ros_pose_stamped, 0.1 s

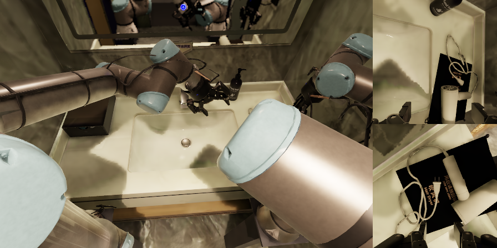R 331 -438 206, 8 12 -99, -83 56 0, 45. L 351 -149 237, 0 -60 -80, 0 -80 60, 87. Camera -115 9 777, 60 -5 -80, -7 -100 1
right_pose: {position: {x: 0.3309, y: -0.4380, z: 0.2059}, orientation: {x: -0.468, y: 0.881, z: 0.034, w: 0.065}}
right_gripper: {position: 0.0445}
left_pose: {position: {x: 0.3507, y: -0.1493, z: 0.2367}, orientation: {x: 0.948, y: 0.000, z: 0.000, w: 0.319}}
left_gripper: {position: 0.0873}

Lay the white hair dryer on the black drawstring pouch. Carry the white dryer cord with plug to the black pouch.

right_pose: {position: {x: 0.3327, y: -0.4352, z: 0.2134}, orientation: {x: -0.467, y: 0.881, z: 0.033, w: 0.066}}
right_gripper: {position: 0.0439}
left_pose: {position: {x: 0.3507, y: -0.1494, z: 0.2368}, orientation: {x: 0.948, y: 0.000, z: 0.000, w: 0.319}}
left_gripper: {position: 0.0876}
